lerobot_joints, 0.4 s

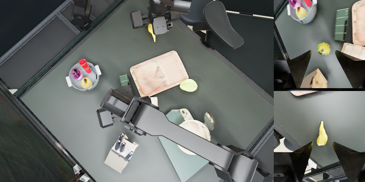R joints 43 102 74 -64 -5 68, -191 -222 60, -5 -8 -100, 84 -54 1, 57. L joints 11 134 122 -54 -1 47, 159 -63 85, 14 -38 -91, -84 44 -31, 69. Camera 150 24 756, -12 -13 -98, -70 72 -1
{"right_j1.pos": 42.8, "right_j2.pos": 102.4, "right_j3.pos": 73.8, "right_j4.pos": -63.8, "right_j5.pos": -4.7, "right_j6.pos": 68.0, "right_grip.pos": 66, "left_j1.pos": 10.6, "left_j2.pos": 134.1, "left_j3.pos": 122.5, "left_j4.pos": -54.4, "left_j5.pos": -1.1, "left_j6.pos": 46.5, "left_grip.pos": 80}

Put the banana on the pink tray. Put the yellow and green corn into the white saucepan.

{"right_j1.pos": 42.9, "right_j2.pos": 103.5, "right_j3.pos": 70.4, "right_j4.pos": -59.1, "right_j5.pos": -4.7, "right_j6.pos": 68.2, "right_grip.pos": 77, "left_j1.pos": 9.8, "left_j2.pos": 133.5, "left_j3.pos": 119.0, "left_j4.pos": -51.0, "left_j5.pos": -3.4, "left_j6.pos": 53.4, "left_grip.pos": 85}
